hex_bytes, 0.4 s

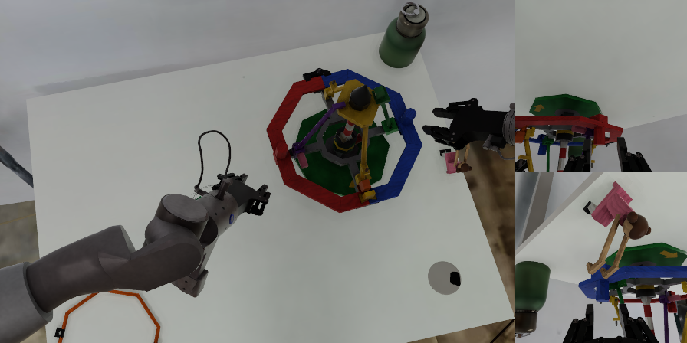R 310 844 369, -59 71 39, -55 0 -84, 31. L -9 836 250, 31 81 50, -87 4 49, 31. Camera 960, 0 95 31, 100 0 0

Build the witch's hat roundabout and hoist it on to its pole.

8008008008008008008BFA278336FA7BC9CC74A8C0
